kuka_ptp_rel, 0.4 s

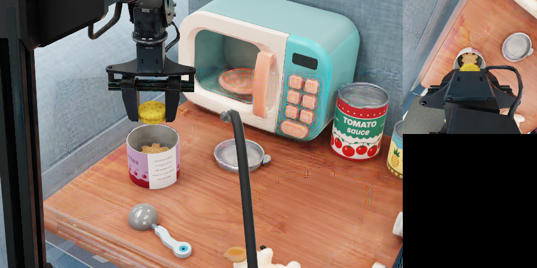R joints 25 11 8 1 68 -11, 307 147 97, 0 2 -100, 59 -81 -1, 32. Camera -163 -275 495, 66 49 -57, 60 -80 0

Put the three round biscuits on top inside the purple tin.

PTP_REL {A1 0.02, A2 0.51, A3 1.91, A4 -0.16, A5 -2.31, A6 -1.81}
GRIP(28.9)
